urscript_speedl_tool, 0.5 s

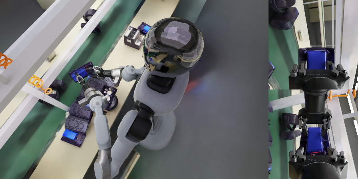R -320 866 453, -98 15 13, -12 -97 21, 70. L -394 873 434, -62 24 75, -12 -97 21, 54. Camera 1911, 0 93 35, 100 0 0

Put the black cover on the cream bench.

speedl(in_tool([0.008, 0.001, 0.050, 0.00, 0.00, 0.00]), a=5) # right
rq_move(77) # right
speedl(in_tool([0.000, 0.000, 0.000, 0.00, 0.00, 0.00]), a=5) # left
rq_move(156) # left
